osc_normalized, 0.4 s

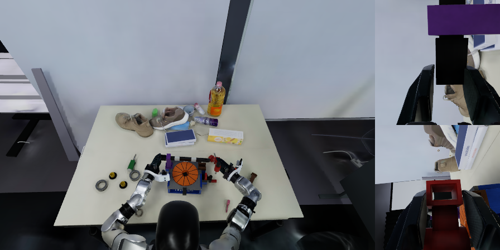R 419 -156 147, 73 68 -5, -8 2 -100, 33. L 410 128 160, 96 -28 -1, -1 0 -100, 26. Camera -84 -17 987, 66 2 -75, 7 -100 3

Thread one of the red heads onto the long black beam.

[-0.001, 0.001, 0.001, 0.010, -0.007, 0.001, 1.00, 0.000, 0.000, 0.000, 0.000, 0.000, 0.000, 1.00]
